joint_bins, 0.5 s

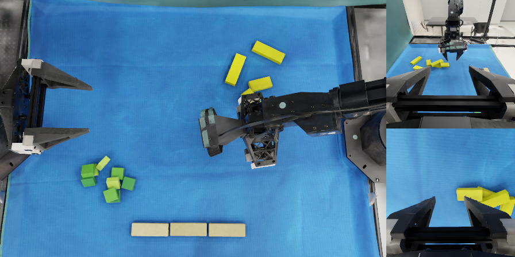R joints 2 6 30 0 55 -8, -5 -137 72, 1 0 -100, 99 16 0, 49. L joints 0 -54 70 -1 -11 0, 0 181 278, 0 -99 -10, -100 -1 1, 68. Camera -158 8 801, 23 -2 -97, 0 -100 2

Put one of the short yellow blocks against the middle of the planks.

95 122 133 128 130 92 185 128 128 128 128 128 128 255
